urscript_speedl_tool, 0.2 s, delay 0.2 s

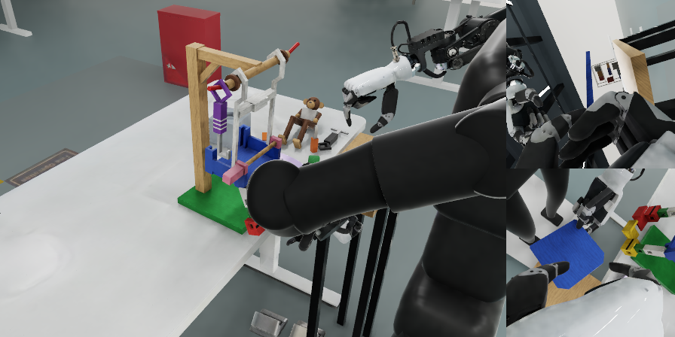R 240 485 913, -24 86 -44, -96 -29 -3, 47, tips -3 95 204, -6 165 212, -16 119 142, -33 122 143, -50 129 144. L 232 620 832, 51 -9 85, -24 94 25, 6, tips 40 118 196, 43 149 198, 41 120 137, 59 124 134, 77 131 132. Camera 686, 1 55 84, 100 -1 0

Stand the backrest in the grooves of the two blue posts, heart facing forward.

speedl(in_tool([0.168, 0.119, 0.047, 0.00, -0.02, -1.09]), a=5) # right
rq_move(163) # right
set_thumb([-0.001, 0.013, -0.001]) # right
set_index([-0.001, -0.012, -0.003]) # right
set_middle([0.000, 0.000, 0.000]) # right
set_ring([0.000, 0.000, 0.000]) # right
set_little([0.000, 0.000, 0.000]) # right
speedl(in_tool([-0.001, -0.076, -0.099, 0.13, 0.97, 0.52]), a=5) # left
rq_move(255) # left
set_thumb([0.000, 0.000, 0.000]) # left
set_index([0.000, 0.000, 0.000]) # left
set_middle([0.000, 0.000, 0.000]) # left
set_ring([0.000, 0.000, 0.000]) # left
set_little([0.000, 0.000, 0.000]) # left
